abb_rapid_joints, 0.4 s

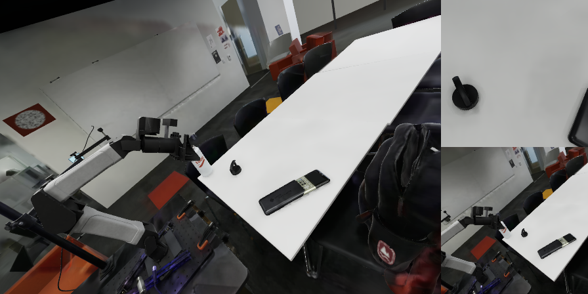R joints 1 72 71 -42 0 1, 333 5 334, 74 1 -67, 1 -100 -1, 73. Camera 190 -600 618, 37 81 -45, 68 -57 -47
MoveAbsJ [0.7,71.5,71.3,-41.9,-0.1,0.6], vmax, fine, tool0;
g_MoveTo 73.3;

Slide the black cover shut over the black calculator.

MoveAbsJ [-1.2,73.9,64.9,-31.3,1.7,1.8], vmax, fine, tool0;
g_MoveTo 63.9;
